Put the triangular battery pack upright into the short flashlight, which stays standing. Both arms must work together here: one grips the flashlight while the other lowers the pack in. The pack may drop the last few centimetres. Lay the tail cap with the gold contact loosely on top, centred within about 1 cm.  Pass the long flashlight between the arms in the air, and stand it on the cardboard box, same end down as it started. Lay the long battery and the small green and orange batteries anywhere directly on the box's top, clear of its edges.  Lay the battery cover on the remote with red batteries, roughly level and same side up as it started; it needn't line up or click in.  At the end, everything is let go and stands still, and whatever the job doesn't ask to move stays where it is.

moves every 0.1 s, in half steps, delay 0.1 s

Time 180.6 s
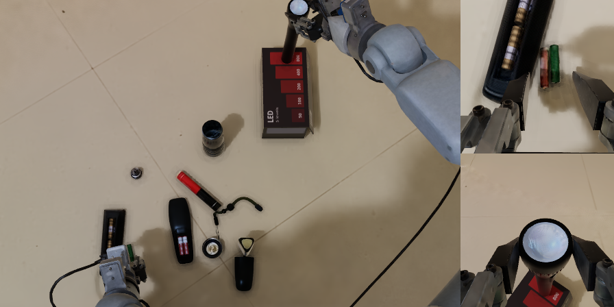C575 R537785406452561563580499560047e615710284 L444857284489588546597499525040e410751180

R502512498
R500508498
R500506498
R500504498500500500529
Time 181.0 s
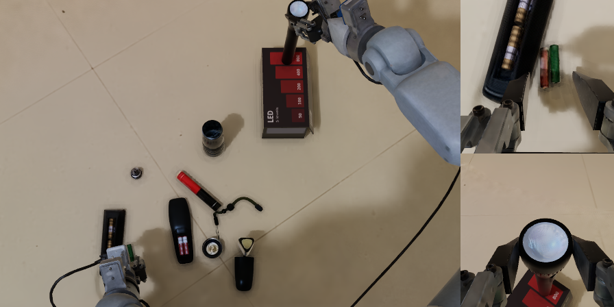C575 R537786406453561563580499560047e615711284 L444857284489588546597499525040e410751180

R500502498500500500529
R500502498500500500525
R502504498500500500509
R500504498
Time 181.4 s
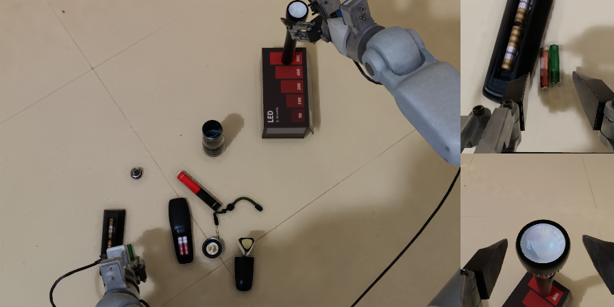C575 R537786406452561564580499560074e615711283 L444857284489588546597499525040e410751180

hold
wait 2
R512488487 L500508502500498500491
R521474474 L500516504500498500491
R516480482 L500512504500498500494
